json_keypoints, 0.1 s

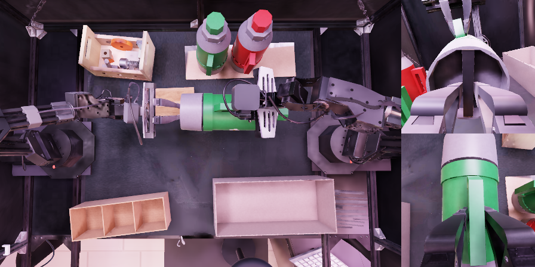R 89 -84 268, 3 62 -79, 100 2 5, 15. L 94 45 198, -7 -100 5, -98 6 -21, 13. Camera -13 -3 857, 7 0 -100, -2 -100 0
{"right": {"points": [85.8, -157.9, 362.7, 72.0, -84.0, 267.5, 106.6, -83.4, 269.3]}, "left": {"points": [101.8, 164.9, 192.3, 77.8, 46.2, 194.7, 109.7, 44.4, 201.4]}}

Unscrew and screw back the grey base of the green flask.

{"right": {"points": [85.9, -157.9, 362.7, 79.3, -84.0, 267.8, 99.2, -83.6, 268.9]}, "left": {"points": [102.0, 163.9, 197.9, 83.6, 44.9, 199.0, 102.0, 43.8, 206.8]}}
